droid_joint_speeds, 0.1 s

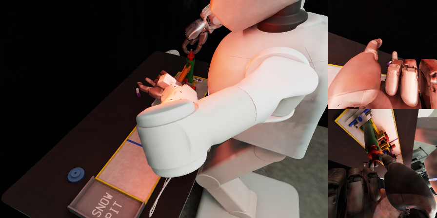R joints 124 -101 -41 117 -113 17 17, 339 -329 201, 0 15 -99, -99 -17 -3, 14, tips -49 -81 194, -46 -104 195, -28 -77 96, -8 -81 90, 9 -89 81. L joints 109 -55 -44 132 126 24 6, 419 60 264, 97 -17 19, -12 -96 -27, 47, tips -57 65 197, -55 122 198, -29 79 95, -10 81 92, 9 87 82. Camera 94 682 765, 27 -68 -68, -93 -36 0

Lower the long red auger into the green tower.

[-0.02, 0.03, -0.05, -0.05, -0.01, -0.07, 0.00, 1.00, 0.000, 0.000, 0.000, 0.000, 0.000, 0.000, 0.000, 0.000, 0.000, 0.000, 0.000, 0.000, 0.000, 0.000, 0.000, 0.00, 0.00, 0.00, 0.00, 0.00, 0.00, 0.00, 0.50, 0.000, 0.000, 0.000, 0.000, 0.000, 0.000, 0.000, 0.000, 0.000, 0.000, 0.000, 0.000, 0.000, 0.000, 0.000]
